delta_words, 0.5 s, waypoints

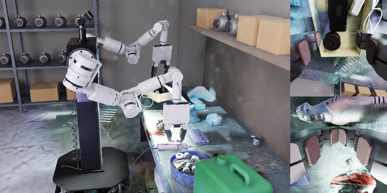R 189 909 1596, 1 100 -1, -100 1 -3, 17. L 119 678 2289, -6 99 13, -89 0 -45, 102. Camera 914, 0 34 94, 100 0 0

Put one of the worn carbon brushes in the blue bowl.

R up 14 away 1 ccw 1 close 1 L right 0 tipaway 0 close 1
